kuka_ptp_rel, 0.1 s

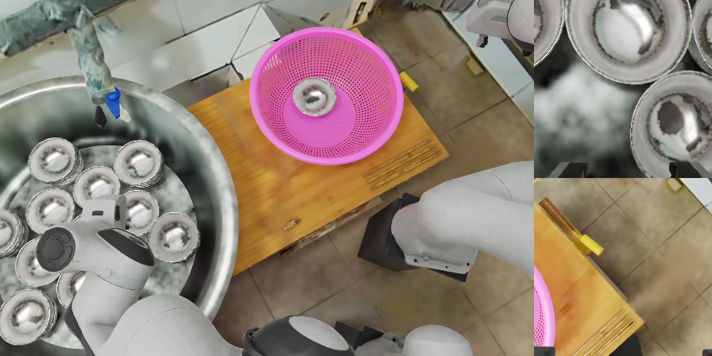R joints -53 -45 -27 -154 -21 111 63, 39 -511 343, -1 -1 -100, -99 -13 1, 78. L joints 17 37 -23 -104 6 143 19, 663 124 120, 6 -17 -98, 36 -91 18, 44. Camera 313 110 995, 11 -27 -96, -93 -37 0

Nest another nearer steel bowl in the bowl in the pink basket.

L: PTP_REL {A1 -0.08, A2 -0.06, A3 0.06, A4 -0.02, A5 -0.05, A6 0.03, A7 -0.18}
